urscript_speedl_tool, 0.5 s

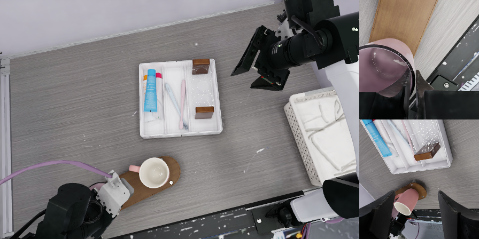R 152 515 256, -34 89 30, 84 43 -33, 57. L -188 638 -59, 36 87 33, 72 -4 -69, 8. Camera 774, -2 96 28, 100 2 0

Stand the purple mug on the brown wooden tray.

speedl(in_tool([0.000, 0.000, 0.000, 0.00, 0.00, 0.00]), a=5) # right
rq_move(92) # right
speedl(in_tool([-0.003, 0.004, 0.000, -0.01, 0.00, 0.00]), a=5) # left
rq_move(255) # left
